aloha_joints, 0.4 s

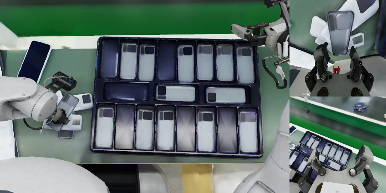R joints -77 -46 124 -106 -22 -28 80, 456 -442 329, 76 32 -57, 39 -92 0, 121. L joints 17 -58 13 -109 13 52 -69, 255 116 47, -5 10 -99, -49 -87 -6, 64. Camera 151 -196 900, 19 3 -98, 0 -100 -3
[0.298, -1.007, 0.223, -1.909, 0.219, 0.906, -1.211, 0.53, -1.339, -0.807, 2.158, -1.858, -0.392, -0.487, 1.400, 1.00]

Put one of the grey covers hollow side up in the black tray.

[0.315, -1.011, 0.228, -1.895, 0.221, 0.895, -1.196, 0.53, -1.339, -0.807, 2.158, -1.858, -0.392, -0.487, 1.400, 1.00]
